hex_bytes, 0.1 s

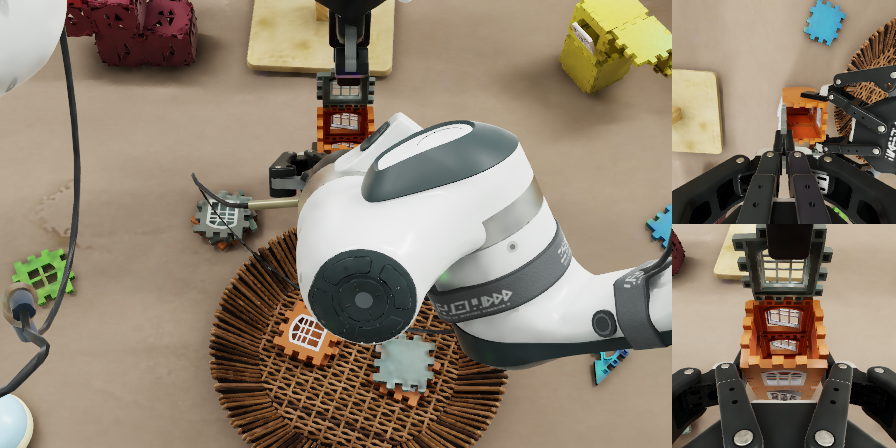R 8 796 544, -2 64 76, 100 1 2, 56. L 10 714 579, -1 100 -1, 1 -1 -100, 6. Camera 867, 0 86 51, 100 0 0

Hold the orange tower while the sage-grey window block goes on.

800800800800800800D15800800800800800800FFA
